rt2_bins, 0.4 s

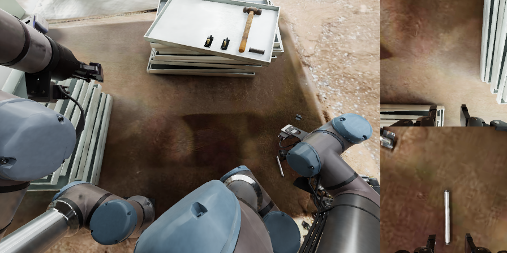R 256 -373 76, 0 1 -100, -11 99 1, 38. L 375 306 401, 45 3 -89, -2 100 3, 31. Camera 75 0 750, 41 5 -91, 6 -100 -3

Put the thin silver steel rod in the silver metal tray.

0 117 126 110 128 128 130 144 128 128 128 128 128 128 163
